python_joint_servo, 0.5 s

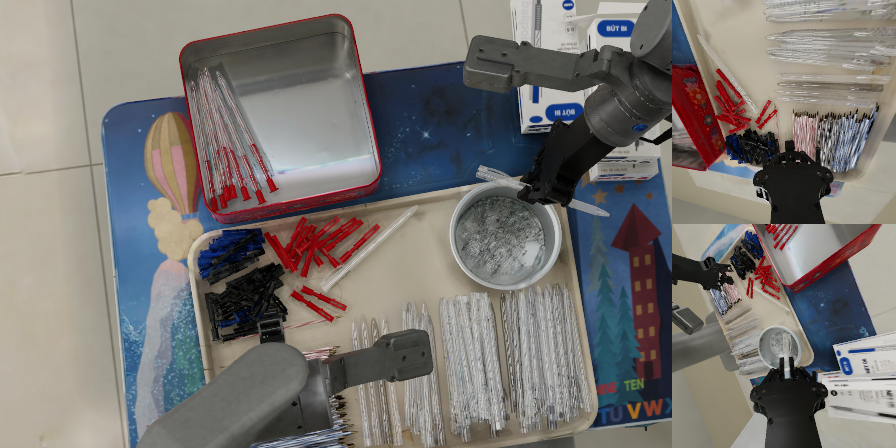R joints 33 37 -58 -70 7 39 67, 341 -163 116, -24 39 -89, 87 -32 -37, 9. L joints 2 25 59 -92 46 54 -41, 213 106 22, 21 1 -98, -98 -7 -21, 0. Camera 158 52 1198, 15 -2 -99, -11 -99 0
right.servo_j([0.575, 0.650, -1.015, -1.214, 0.117, 0.678, 1.165])
right.gripper.move(0.009)
left.servo_j([0.031, 0.444, 1.037, -1.613, 0.809, 0.942, -0.711])
left.gripper.move(0.000)

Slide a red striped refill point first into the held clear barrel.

right.gripper.move(0.000)
left.servo_j([0.067, 0.405, 0.983, -1.563, 0.857, 0.891, -0.711])
